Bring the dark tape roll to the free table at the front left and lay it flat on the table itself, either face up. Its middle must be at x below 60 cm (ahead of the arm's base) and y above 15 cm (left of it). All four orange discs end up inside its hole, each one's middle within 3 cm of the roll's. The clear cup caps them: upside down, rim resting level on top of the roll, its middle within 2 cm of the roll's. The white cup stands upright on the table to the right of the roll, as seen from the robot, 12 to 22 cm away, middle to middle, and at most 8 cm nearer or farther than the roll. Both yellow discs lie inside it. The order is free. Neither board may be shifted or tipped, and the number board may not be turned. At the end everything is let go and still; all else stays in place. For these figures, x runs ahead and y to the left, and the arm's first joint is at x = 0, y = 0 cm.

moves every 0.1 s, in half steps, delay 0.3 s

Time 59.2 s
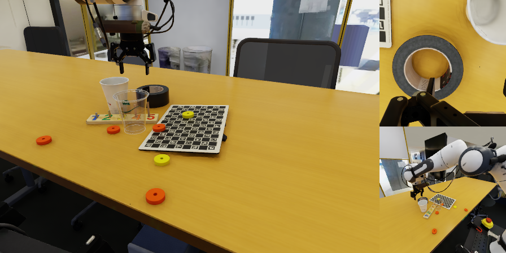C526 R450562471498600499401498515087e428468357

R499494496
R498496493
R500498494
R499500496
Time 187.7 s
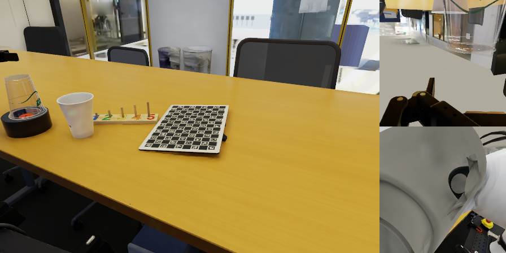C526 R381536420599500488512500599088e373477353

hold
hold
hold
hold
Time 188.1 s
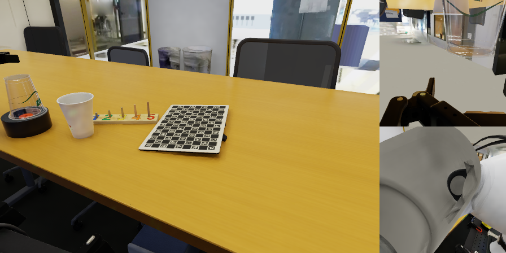C526 R381537420599499487513500599088e373478354

hold
hold
hold
hold
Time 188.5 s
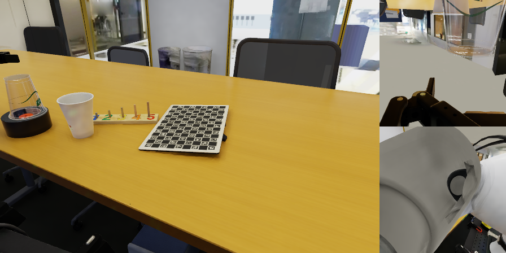C526 R381537420599499487513500599088e373478354

hold
hold
hold
hold
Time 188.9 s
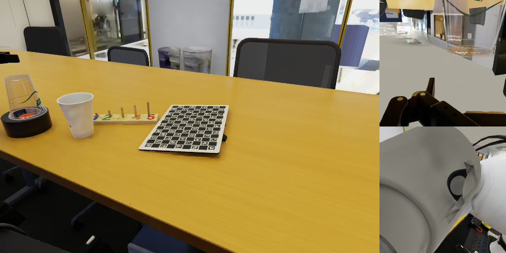C526 R381537420599499487513500599088e373478354

hold
hold
hold
hold
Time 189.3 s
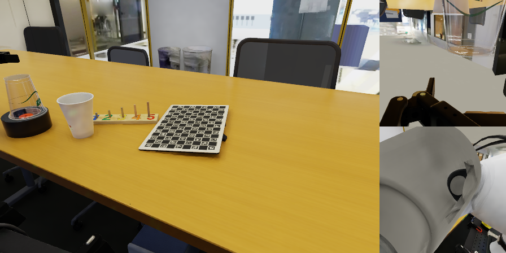C526 R381537420599499487513500599088e373478354

done
